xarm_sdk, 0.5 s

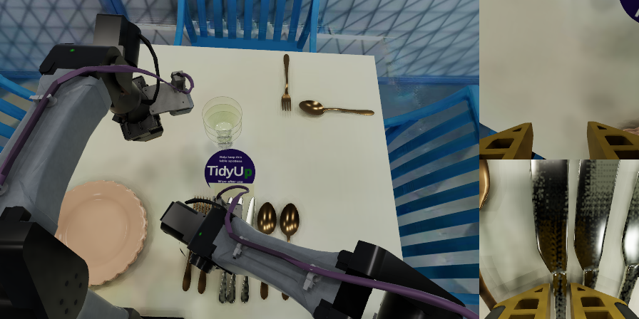R 155 56 14, 0 -2 -100, -5 -100 2, 9. L 399 213 160, 26 -2 -97, -90 -36 -23, 34. Camera 93 25 698, 38 1 -92, 2 -100 0
right.set_servo_cartesian([155.0, 56.4, 13.5, 178.9, 0.1, -3.0])
right.set_gripper_position(86)
left.set_servo_cartesian([399.4, 213.4, 160.1, -166.3, -6.1, -69.7])
left.set_gripper_position(313)

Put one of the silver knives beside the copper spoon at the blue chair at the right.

right.set_servo_cartesian([184.2, -1.5, 88.8, 179.5, 0.4, 19.2])
right.set_gripper_position(0)
left.set_servo_cartesian([399.3, 213.3, 160.2, -166.4, -6.2, -69.7])
left.set_gripper_position(317)
